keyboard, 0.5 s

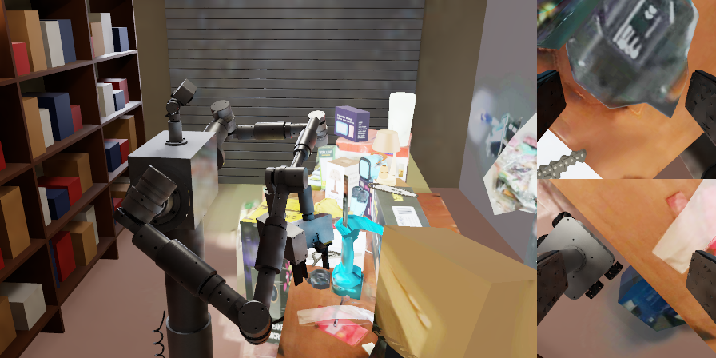R 53 671 1088, 16 98 12, 62 0 -79, 78. L 145 750 1240, 14 97 -20, -83 1 -56, 78. Base. Head 12 42. Camera 781, 0 34 94, 100 0 0

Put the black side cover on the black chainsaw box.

R> x1 L> d1 f10 s2 x41
